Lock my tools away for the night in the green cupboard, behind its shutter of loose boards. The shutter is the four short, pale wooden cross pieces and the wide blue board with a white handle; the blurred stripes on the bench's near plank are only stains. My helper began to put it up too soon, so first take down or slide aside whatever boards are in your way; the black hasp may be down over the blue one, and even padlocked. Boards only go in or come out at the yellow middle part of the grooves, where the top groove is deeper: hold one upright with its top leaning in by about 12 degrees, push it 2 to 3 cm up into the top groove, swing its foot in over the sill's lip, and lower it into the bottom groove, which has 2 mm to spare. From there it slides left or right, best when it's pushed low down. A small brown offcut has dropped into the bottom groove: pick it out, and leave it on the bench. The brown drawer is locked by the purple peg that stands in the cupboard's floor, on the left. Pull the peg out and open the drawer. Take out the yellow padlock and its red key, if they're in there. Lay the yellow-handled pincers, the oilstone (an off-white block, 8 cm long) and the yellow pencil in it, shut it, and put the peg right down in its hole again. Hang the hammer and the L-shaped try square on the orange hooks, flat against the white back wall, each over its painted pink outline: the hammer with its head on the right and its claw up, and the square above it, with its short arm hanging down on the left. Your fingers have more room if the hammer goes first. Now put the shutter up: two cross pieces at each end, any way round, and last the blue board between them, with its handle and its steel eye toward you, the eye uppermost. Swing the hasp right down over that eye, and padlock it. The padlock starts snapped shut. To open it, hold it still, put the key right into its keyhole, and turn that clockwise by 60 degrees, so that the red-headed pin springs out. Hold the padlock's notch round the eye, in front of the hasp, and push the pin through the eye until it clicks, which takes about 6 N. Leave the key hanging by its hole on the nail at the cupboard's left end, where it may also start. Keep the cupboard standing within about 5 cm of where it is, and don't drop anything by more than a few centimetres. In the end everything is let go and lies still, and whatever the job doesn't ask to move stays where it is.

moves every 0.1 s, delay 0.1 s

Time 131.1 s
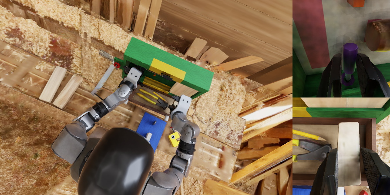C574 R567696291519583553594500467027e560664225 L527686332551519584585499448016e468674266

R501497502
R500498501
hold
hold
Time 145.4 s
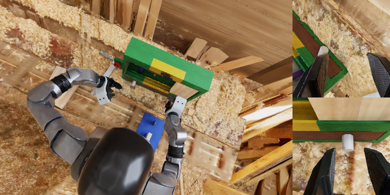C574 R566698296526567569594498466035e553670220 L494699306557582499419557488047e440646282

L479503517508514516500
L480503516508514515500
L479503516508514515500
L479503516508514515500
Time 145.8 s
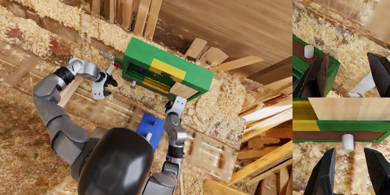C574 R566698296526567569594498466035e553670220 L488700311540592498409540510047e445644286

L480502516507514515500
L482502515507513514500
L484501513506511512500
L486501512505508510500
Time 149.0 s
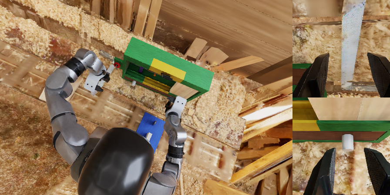C574 R566698296526567569594498466035e553670220 L479704321511599506410507544047e453642291

L496521499
L496518499
L496512499
L496508498
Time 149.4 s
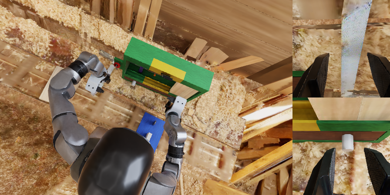C574 R566698296526567569594498466035e553670220 L479708321511599507410507543047e455644291

L496505498499501502460
L497505497499501502460
L496505497499501502466
L498504498499500501474
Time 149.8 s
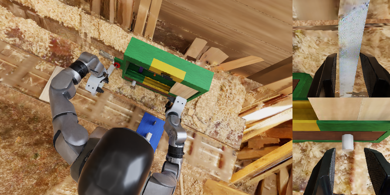C574 R566698296526567569594498466035e553670220 L478709321511599507410507543028e455644291

L498504498499501501473
L498504497499500501473
L498503497
L499503497
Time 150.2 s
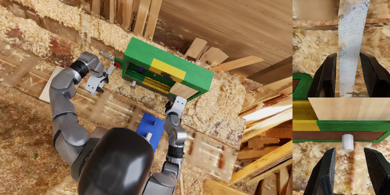C574 R566698296526567569594498466035e553670220 L479709321511599506410507544028e455644291

L498503497
L498503498
L498497498
L498491498
L498485498
L499480499
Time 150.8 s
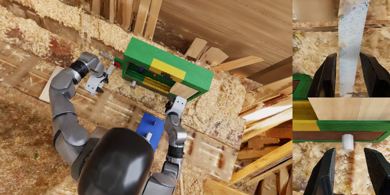C574 R566698296526567569594498466035e553670220 L478708320509599506410505544028e455644291

L503483502
L505488503
L506492505
L505492506
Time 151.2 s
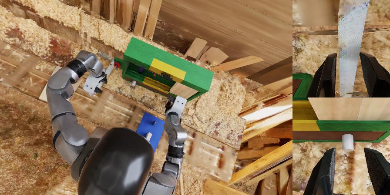C574 R566698296526567569594498466035e553670220 L477706319508600504410505544028e454643291

L504492506
L504493505
L504494504
L503496503
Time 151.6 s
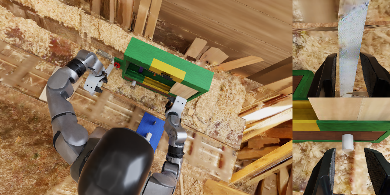C574 R566698296526567569594498466035e553670220 L477704320509599505410506543028e454642291

L501498502
hold
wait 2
R497493490499495501500 L501500486500493501490
R494485480498491501500 L504500472500485500490
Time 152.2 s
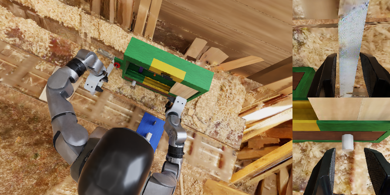C574 R566698295526567569594498467035e555669219 L477704320508599507409504542028e452643290

R493483478497484501500 L513498462499479498490
R492486482497480501500 L521495464500478496490
R495492485496478501513 L523494470500477496490
R494496486495478502513 L520496472500477497490
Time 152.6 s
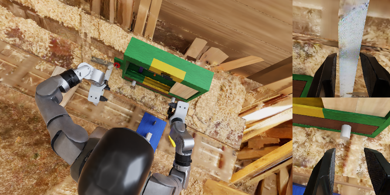C574 R565693288512570570599496487039e561664213 L480704307506600508402504518028e444647285

R495497487495478502509 L521496477499477498490
R496496489496478502500 L522498478499477498490
R498495490496478501500 L524499481499477498490
R500496489496479500500 L522500483499476499490
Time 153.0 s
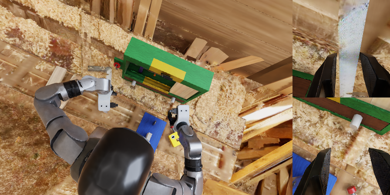C574 R562692283491575565599499515047e568656210 L487704299505599509401505492028e444652282

R501498493497486500500 L523500487500476500490
R502499498499494500500 L522501489500476500490
R502499502 L522502489500477500490e523512504
R505498501 L523501491500477500490e525508506
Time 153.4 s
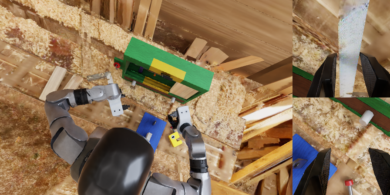C574 R561692280482577562596501527047e571652209 L495703296503599510406506467028e450658281

R505498502 L524502491500477501490
R505497502 L525505488498478500490
R505498502 L523505493499477501490
R504498501 L523505494499477501490
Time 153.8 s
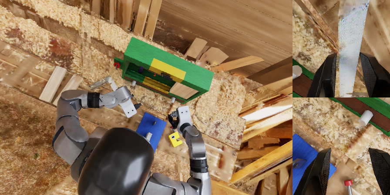C574 R562692280482577562596501527047e571652209 L504703294500599510418506443028e460660283

R503498501 L525506492499477501490
L525507491498477501490
L525507493499477501490
L524506495499478501490
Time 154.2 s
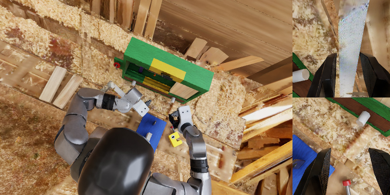C574 R562692281483576562596500527047e571651209 L515704292497599510439506421028e474659285

L515504497499485501490
L513503498499487501490
L514503497500489501490e522492498
L518502495500489500490e525490497
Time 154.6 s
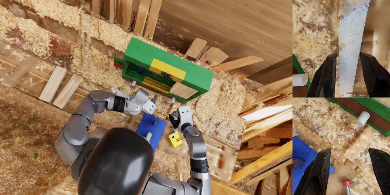C574 R562692281483576562596500526047e571651209 L522705291495600508455505411028e483658283

L511503495500491501490
L504507495499495501490
L503507497
L503507498
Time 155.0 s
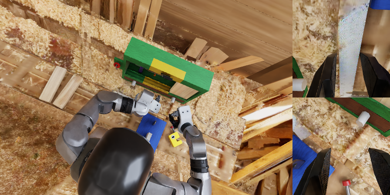C574 R563692281483576562596500526047e571651209 L524706291493599507463504407028e488657283

L503506496
L503505495e503498500
L503505495e503498500
L502507494
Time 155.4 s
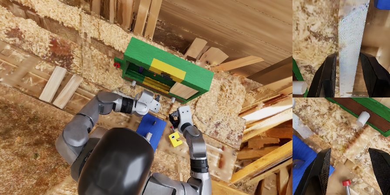C574 R563692281483576562596500526047e571651209 L524708291493599507463504407028e488657282

L502507496
L502505496
L502504495
L502503495500502500514
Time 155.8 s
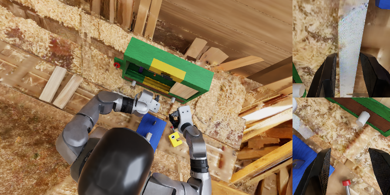C574 R563692281483576562596500526047e571651209 L524709292493599507464504407028e488657282

L502503495500502500514
L502503495500502500512
L502503494
L502502496
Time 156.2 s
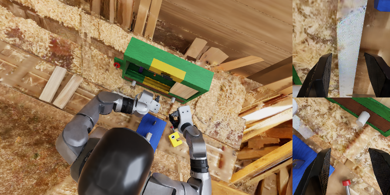C574 R563692281483576562596500526047e571651209 L524709291493600507463504407040e488657282

hold
hold
hold
hold
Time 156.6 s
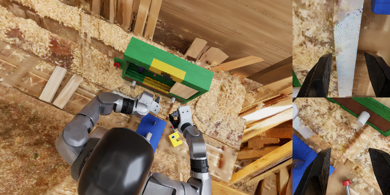C574 R563692281483576562596500526047e571651209 L524709290493599507462504408040e488657282

L497485500500501499500
L495471500499502498500
L483473504497505495500
L472486507495508492500
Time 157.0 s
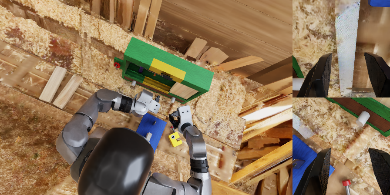C574 R563692281483576562596500526047e571651209 L522703292495600507460504409040e483655285

L465494509493510489500
L483493504495508490500e462495508
R493501503499496499500 L485492503495505490500e465492505
R486501505498492497500 L477494501494501491500
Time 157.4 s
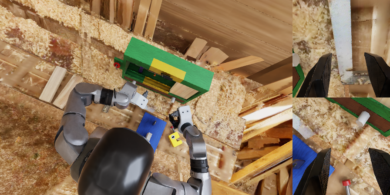C574 R562692281483576562596500527047e571651209 L511703295503600502454503411040e468654288

R480503506497489496500 L464495504493499490500
R482505503497491497500 L478493501495500490500
R481506504497490497500 L479490502495498490500
R480506505496489496500 L474490502495494490500
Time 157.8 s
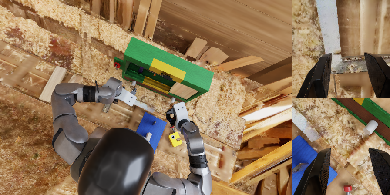C574 R557692283480579559593496537047e572651214 L499703295512599494455500411040e452652286

R476505506496487496500 L464491503494491490500
R482506502496491497500 L478490503496494491500
R481506502496491496500 L479489504497494490523
R479506504496489496500 L473490503496492491523
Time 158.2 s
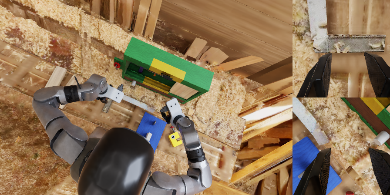C574 R552692285478581554588493547047e572651219 L488702295519598489463496407045e441650280

R475505507496487495500 L462491503494489491513
R482506503497491497500 L478489505497492491500
R482507503496491496500 L478488507498491491500
R481507504496490496500 L473489506497490491500
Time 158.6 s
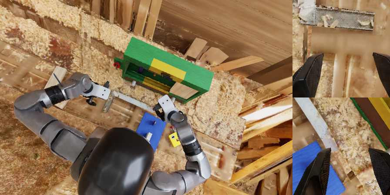C574 R545693287475584548581490559047e570650226 L476701294529594484473492404062e431643272

R475507507496487495500 L463490505495488491500
R484507503497492496500 L479489508498492492500
R479508504496490495500 L478488510499489494500
R474508506496487494500 L471490508497485496500
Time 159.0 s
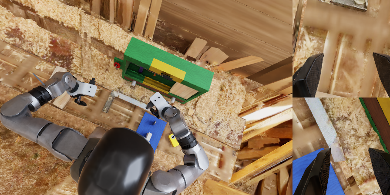C574 R539694289474587543572488568047e568650233 L465700294537591483484488402062e426639267

R476507506496488494500 L472492507497485497500
R474511505495487494500 L478491510499484498500e495497490
R469512507495486493500 L478492509498482500500e495497490
R474510507496488494500 L481494507498484501500
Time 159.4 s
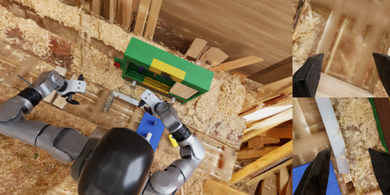C574 R527696292473590534559487580047e564649241 L455699294540590486503483402062e425637264

R474511505496488494500 L483494508499484503500
R471512507496487494500 L484496507498482504500
R473509507498489495500 L487496505498485504500
R476510506497489495500 L490496506499485504500
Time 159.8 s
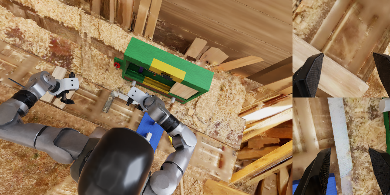C574 R517699294473592527545488588047e556647250 L449699296538592491523481405062e424636261

R477510506497490494500 L490496505499485505500
R474509507498488494500 L490497505499485505500
R485506504499493496500 L490497506499483507500
R496504502500497498500 L489498506498480509500
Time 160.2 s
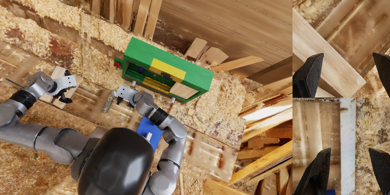C574 R510702296475595521535489593047e549647255 L446699297533594495540482410062e423634261

R499501501 L489498505497478510500
R497500501 L489498504497477511500
R498500500 L489498504498477511500
R498500501 L489498503497477511500
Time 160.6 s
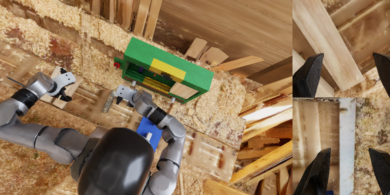C574 R510702296475595521536489593047e548646256 L444699299522598500563486424062e424635262

R498500500 L489499502497479510500
L490500499497481509500
L490501496496484508500
L491500497496486507500
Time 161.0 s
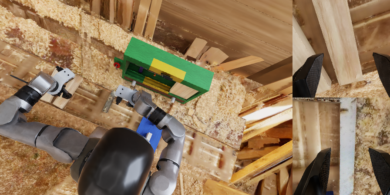C574 R510702296476595521535488593047e548646256 L442699300511599503580493440062e425637264

L491499498497487507500
L490500497497486507500
L491500497497488506500
L494498498498493504500
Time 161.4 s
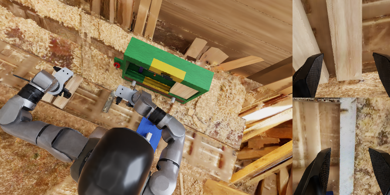C574 R510702296476595521535488593047e548646256 L440700301503600501588498452062e426641265

L495498498499497502500
L498498499e499493501
L499497500e499493501
L500497500
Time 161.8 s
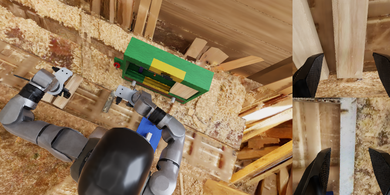C574 R510702296476595521535488593047e548646256 L439699301501600501589499454062e426641266

hold
hold
hold
hold
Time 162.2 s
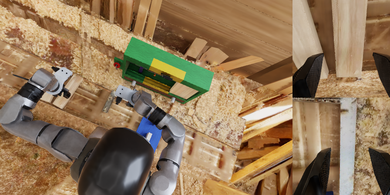C574 R510702296476595521535488593047e548646256 L439699300502600500589498454062e426640266

hold
R498507502498500500500
R496515503497500500500
R497520505496501500500
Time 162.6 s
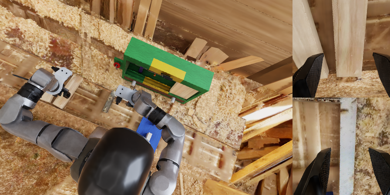C574 R509704297476595520535489593047e546647256 L439699300502600500589499454062e426640266

R497522505496501500500
R500520503497502500500
R501518502
R499511499
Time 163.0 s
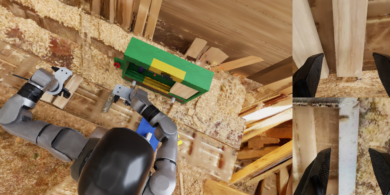C574 R507709298475595518535492593047e542648257 L439699300502600501589499454062e426640266

R504507500
R500503498499500500460
R502503498499500500460
R501503498499500500466
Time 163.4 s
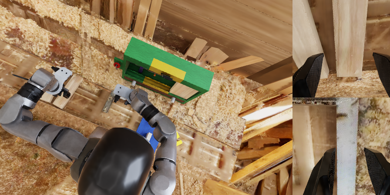C574 R508711299476595518536492593027e541649257 L439699300502600501589499454062e426640266

R501503498499500500475
R501503498499500500475
R501502498499500500475
R501502498
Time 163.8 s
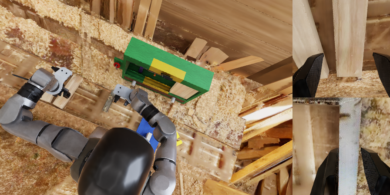C574 R508711299476595518535492593027e541648257 L439699300502600501589499454062e426640266

R501502498
R501487498
R502472498
R499462500506499498490
R499459505514498496490
R498465507520497495490
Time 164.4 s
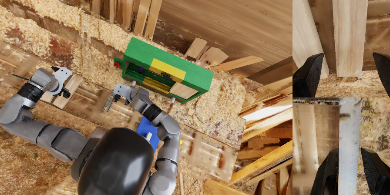C574 R508702298479595522534486593027e545646257 L439699300502600501589499454062e426640266

R499469509523496494490
R500473511525496494490
R502476511525496493490
R502476511525496493490
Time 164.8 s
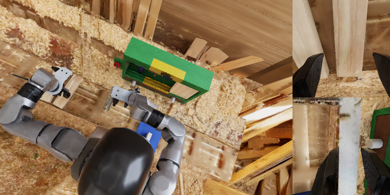C574 R508695300484588544526461588027e548646256 L439699300502600501589499454062e426640266

R502475511526496493490
R503476509525497493490
R503476510526497494490
R502476510526497494490
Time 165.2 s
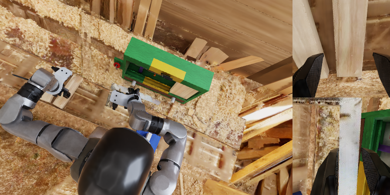C574 R509689302488574566518437575027e550648254 L439699300502600501589499454062e426640266

R502475509526498494490
R502475508526498494490
R503475508527498494490
R502475508527498495490
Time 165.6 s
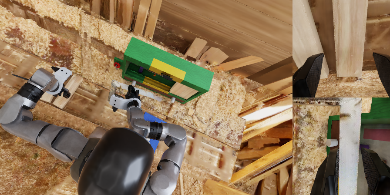C574 R510684304490555583510417555027e551651252 L439699300502600501589499454062e426640266

R502475507527499495490
R503474506527499495490
R503474506528499495490
R503474506528498495490
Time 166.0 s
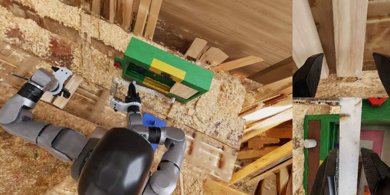C574 R511678306491530595503405530027e552654249 L439699300502600501589499454062e426640266

R503474507527498495490
R506473511527496496490
R508473514526495496490e510502491
R508479515518494498490e511499493
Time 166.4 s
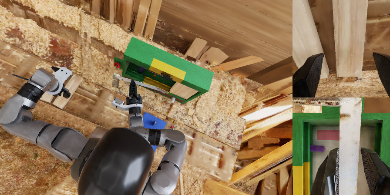C574 R513672310489503599497400503027e553655247 L439699300502600501589499454062e426640266

R505484513511494499490
R504487511506495501490
R503487509505496501490
R503487508504497501490
